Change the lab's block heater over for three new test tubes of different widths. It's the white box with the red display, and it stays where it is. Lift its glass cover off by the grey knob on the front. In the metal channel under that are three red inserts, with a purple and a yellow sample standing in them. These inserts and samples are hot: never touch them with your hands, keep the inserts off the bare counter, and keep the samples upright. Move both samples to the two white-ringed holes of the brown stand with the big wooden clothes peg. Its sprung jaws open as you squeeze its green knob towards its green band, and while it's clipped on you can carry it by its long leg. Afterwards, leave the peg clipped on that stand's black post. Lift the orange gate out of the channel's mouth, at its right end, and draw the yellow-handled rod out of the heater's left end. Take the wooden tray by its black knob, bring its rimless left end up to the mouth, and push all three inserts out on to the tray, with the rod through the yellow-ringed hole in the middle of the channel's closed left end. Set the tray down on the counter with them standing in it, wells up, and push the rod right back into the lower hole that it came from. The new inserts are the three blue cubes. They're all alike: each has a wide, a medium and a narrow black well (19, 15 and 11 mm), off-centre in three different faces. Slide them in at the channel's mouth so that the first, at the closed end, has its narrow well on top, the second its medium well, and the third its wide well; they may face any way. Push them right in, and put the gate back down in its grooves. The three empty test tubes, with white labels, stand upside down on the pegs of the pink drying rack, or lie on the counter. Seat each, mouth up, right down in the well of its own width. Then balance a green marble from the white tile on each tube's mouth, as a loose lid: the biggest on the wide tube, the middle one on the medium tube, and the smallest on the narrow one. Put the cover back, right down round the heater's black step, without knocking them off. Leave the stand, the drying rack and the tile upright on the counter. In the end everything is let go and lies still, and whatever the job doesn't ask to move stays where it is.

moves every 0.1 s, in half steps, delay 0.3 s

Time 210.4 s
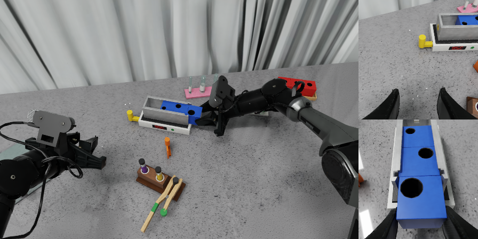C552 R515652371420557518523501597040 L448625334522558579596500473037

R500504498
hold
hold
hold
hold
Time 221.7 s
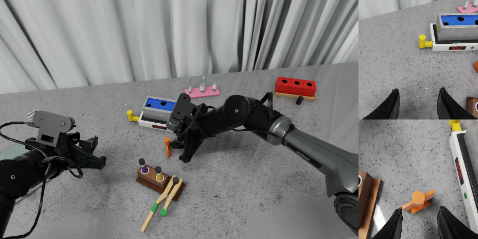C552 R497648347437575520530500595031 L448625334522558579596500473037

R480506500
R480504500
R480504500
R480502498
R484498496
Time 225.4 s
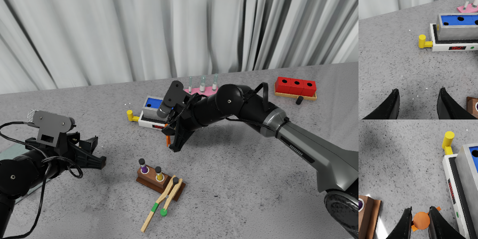C552 R493636351436573524534499594013 L448625334522558579596500473037

R547490576497530496490
R533508556497522496490
R526520548497518496490
R523524543498514496490
R523524545498514496490
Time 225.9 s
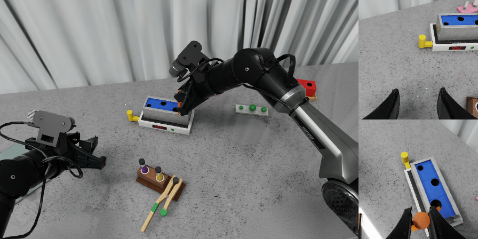C552 R501621364441572536552499586013 L448625334522558579596500473037

R523522543500514496490
R516514534500510496490
R511516526502508496490
R509516521502506498490
R510520519502506498490
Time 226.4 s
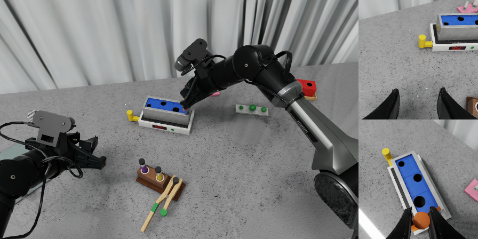C552 R505624369445575538558501581014 L448625334522558579596500473037

R509524521504506498490
R508522521504506498490
R506518519504504498490
R506508517506504499490
R504506517506504499490
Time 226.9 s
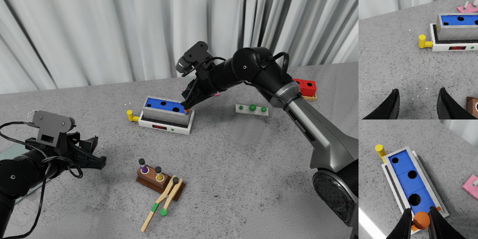C552 R506628371447576538560501580014 L448625334522558579596500473037

R504504517504504500490
R504500515
R504500515504504498490
R504502515
R505500513
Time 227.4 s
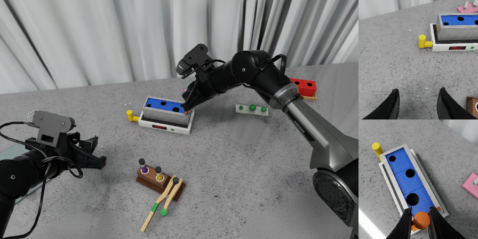C552 R506629371447576539560501580014 L448625334522558579596500473037

R503500510
R503502508
R502500504
hold
hold
hold
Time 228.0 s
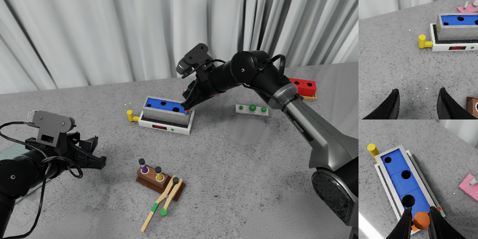C552 R506630372448575540561500579014 L448625334522558579596500473037

R500504502
R500512504
R500514504
R500520500
R500524498
R500522498
R498520496
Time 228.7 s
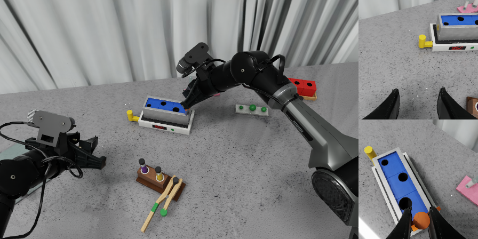C552 R506630374448575542562499579014 L448625334522558579596500473037

R498518496
R498518496
R497514496
R497510494
R497510494
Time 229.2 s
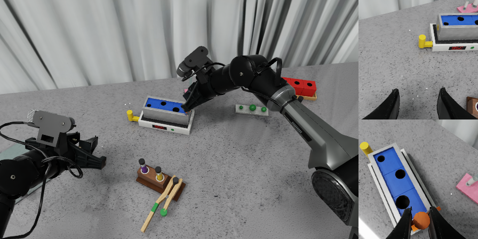C552 R507633374449575542562498579014 L448625334522558579596500473037

R497510494
R497510492
R497510492
R499508492
R499508492
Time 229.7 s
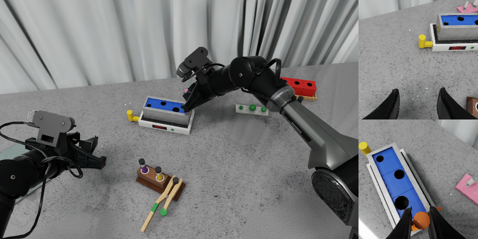C552 R507633374449575542562498578014 L448625334522558579596500473037

R499508492
R499508494
R499508494
R499508494
R499506494
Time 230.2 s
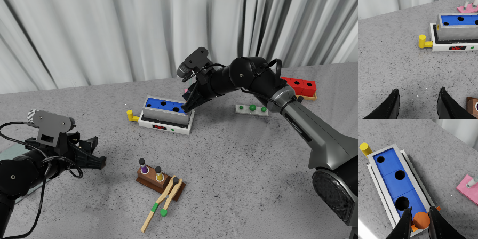C552 R507633374448574542562499579014 L448625334522558579596500473037

R501506494
R500506496
R500506496
R498506496
R500506496
R500506496
R500506496
R500506496
R500506498
R500504498
R500504498
R500504498
R500496498
R500488496
R500490496
R502486502
R500488502
R500490502
R500492502
R502494502
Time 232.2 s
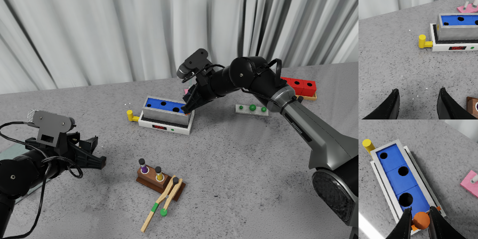C552 R507634373448576540562501579014 L448625334522558579596500473037

R502496504
R502496504
R502494504
R502492502
R502490502
R502490502
R502490502
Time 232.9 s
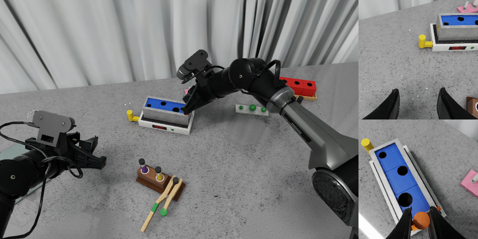C552 R507635373448576540562501578014 L448625334522558579596500473037

R500490502
R500490502
R500490502
R502492502
R502492502
R500492502
R500492502
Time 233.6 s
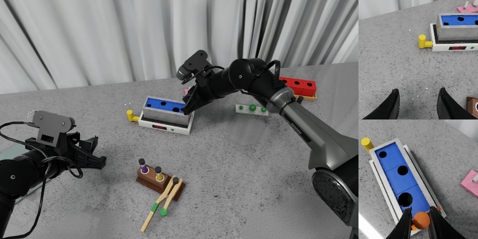C552 R507635373448576540562500579014 L448625334522558579596500473037

R500492502
R500494502
R500494502
R500494502
R500494502
R500494502
R500494502
R500494500
R500496500
R500496500
R500502502
R498506504
R498508504
R498514504
R498520504
R497520506
R499526506
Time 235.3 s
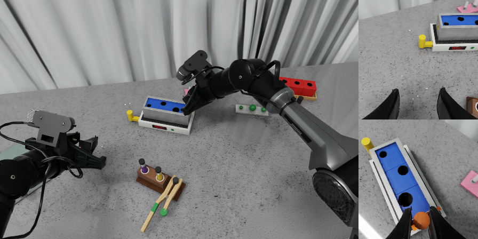C552 R507635373448575541561499579014 L448625334522558579596500473037

R497528506
R497528506
R499528506
R499528506
R499526506
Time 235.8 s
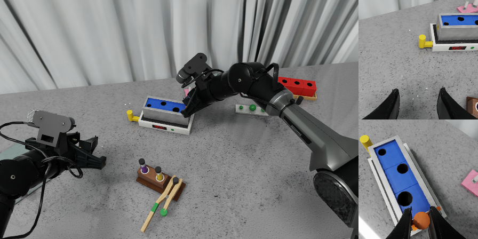C552 R506637373448575541561499579014 L448625334522558579596500473037

R499528506
R499530506
R499528506
R499528506
R499530506
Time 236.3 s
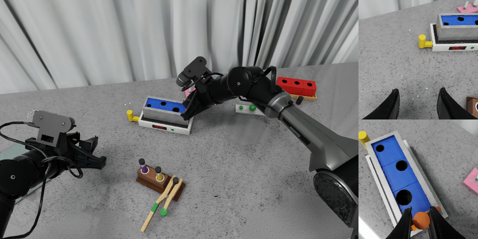C552 R506640373448575541561498579014 L448625334522558579596500473037

R500530504
R500526504
R500522504
R498518504
R500518504
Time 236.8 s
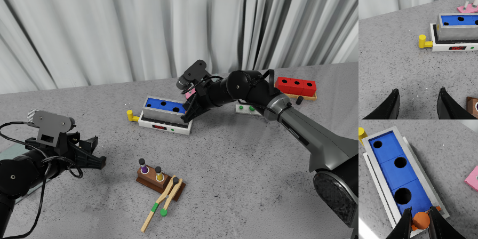C552 R506642373448575541561498579014 L448625334522558579596500473037

R500516504
R498514504
R498512504
R498512504
R500510504
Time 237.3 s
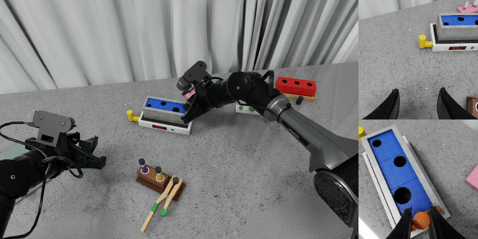C552 R507643373448575541561499579014 L448625334522558579596500473037

R498508504
R500500502
hold
R500500502502500500520
R500500502502500500520
